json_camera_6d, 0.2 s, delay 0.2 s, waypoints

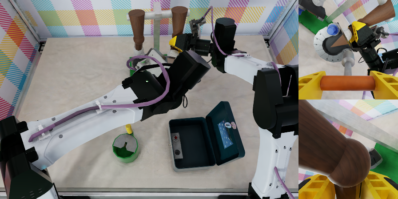R 89 -205 717, -94 -19 29, 28 8 96, 29. L 81 -86 573, 20 -44 87, 55 -68 -48, 64. Camera 701, -2 -49 -87
{"right": {"position": [0.089, -0.205, 0.717], "rotation": [0.206, -0.978, 0.023, 0.283, 0.083, 0.955], "gripper": 0.029}, "left": {"position": [0.081, -0.086, 0.573], "rotation": [-0.809, -0.579, -0.106, 0.552, -0.684, -0.476], "gripper": 0.064}}

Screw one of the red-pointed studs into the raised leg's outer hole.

{"right": {"position": [0.089, -0.205, 0.716], "rotation": [0.208, -0.978, 0.028, 0.283, 0.088, 0.955], "gripper": 0.000}, "left": {"position": [0.088, -0.089, 0.590], "rotation": [-0.806, -0.581, -0.112, 0.559, -0.684, -0.469], "gripper": 0.053}}
